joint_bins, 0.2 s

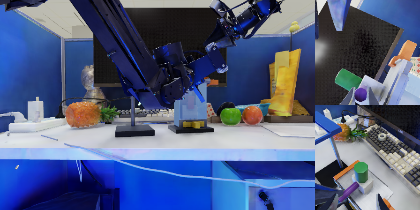R joints 0 115 113 -34 -48 -31, 536 -178 273, 53 73 -42, 81 -59 0, 40. L joints -45 147 100 68 -16 74, 522 -127 194, 84 -42 33, 9 -50 -86, 12. Camera -38 -13 99, 100 0 -2, 0 -100 -1

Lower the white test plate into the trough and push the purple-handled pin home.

128 128 128 128 128 128 115 128 128 128 128 128 128 3
